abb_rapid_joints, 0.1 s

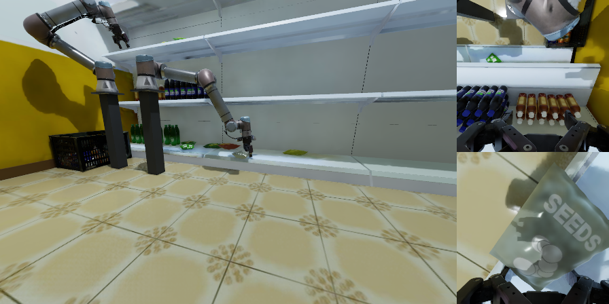R joints 15 11 50 -158 -87 -19, 336 -884 -959, 8 -11 -99, 82 58 1, 87. L joints 50 -146 113 -78 -72 -36, 262 271 -36, 47 1 -88, 0 100 1, 87. Camera -991 -1208 -608, 91 35 -23, 36 -93 0
T_ROB_R: MoveAbsJ [15.2,10.6,50.3,-157.5,-87.0,-19.1], vmax, fine, tool0;
T_ROB_R: g_MoveTo 86.7;
T_ROB_L: MoveAbsJ [50.0,-146.0,113.2,-78.1,-72.2,-36.0], vmax, fine, tool0;
T_ROB_L: g_MoveTo 87.5;

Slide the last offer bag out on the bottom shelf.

T_ROB_R: MoveAbsJ [15.0,8.8,55.9,-161.9,-88.3,-12.5], vmax, fine, tool0;
T_ROB_R: g_MoveTo 87.2;
T_ROB_L: g_MoveTo 87.6;
